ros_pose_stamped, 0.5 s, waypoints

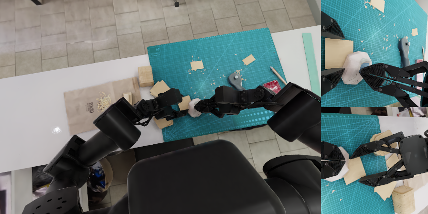R 251 -154 61, 13 58 -81, 98 -20 1, 0. L 283 -100 27, 12 -72 -69, -99 -16 0, 58. Camera 159 20 719, 18 -3 -98, -17 -99 0
right_pose: {position: {x: 0.2512, y: -0.1540, z: 0.0613}, orientation: {x: -0.737, y: -0.600, z: -0.242, w: 0.193}}
right_gripper: {position: 0.0000}
left_pose: {position: {x: 0.2832, y: -0.0996, z: 0.0272}, orientation: {x: 0.698, y: -0.597, z: 0.303, w: 0.256}}
left_gripper: {position: 0.0583}

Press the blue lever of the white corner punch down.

right_pose: {position: {x: 0.2539, y: -0.1526, z: 0.0646}, orientation: {x: -0.738, y: -0.600, z: -0.241, w: 0.193}}
right_gripper: {position: 0.0005}
left_pose: {position: {x: 0.2831, y: -0.0996, z: 0.0272}, orientation: {x: 0.698, y: -0.597, z: 0.303, w: 0.256}}
left_gripper: {position: 0.0539}
